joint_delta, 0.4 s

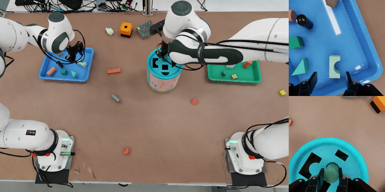R joints 23 10 24 -114 -10 132 20, 442 -87 234, 15 6 -99, 53 -85 3, 34. L joints -3 13 -8 -133 14 146 -84, 520 454 85, 4 9 -99, 89 -46 -1, 62. Camera -98 3 1024, 36 2 -93, 1 -100 -2

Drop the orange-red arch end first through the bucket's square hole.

R503523500533500471499511 L508555518517522545510499
